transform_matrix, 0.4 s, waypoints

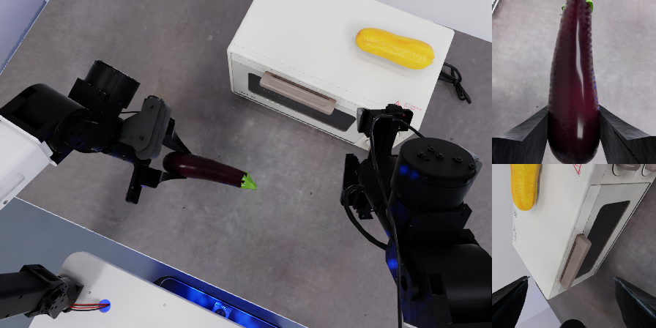R 435 -80 281, 67 39 -64, -60 -23 -77, 75. L 313 162 172, 13 -61 -78, -98 -21 0, 40. Camera 231 1 759, 21 10 -97, 40 -92 -1
right matrix: 0.443 -0.600 0.667 0.435 -0.893 -0.230 0.386 -0.080 -0.078 -0.766 -0.638 0.281; gripper: 0.075
left matrix: 0.166 -0.978 0.127 0.313 -0.766 -0.209 -0.608 0.162 0.621 0.003 -0.784 0.172; gripper: 0.040

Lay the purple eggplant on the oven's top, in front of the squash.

right matrix: 0.539 -0.571 0.619 0.385 -0.840 -0.321 0.437 -0.061 -0.051 -0.756 -0.653 0.280
left matrix: 0.285 -0.927 0.244 0.348 -0.699 -0.375 -0.609 0.072 0.656 0.003 -0.755 0.214; gripper: 0.022
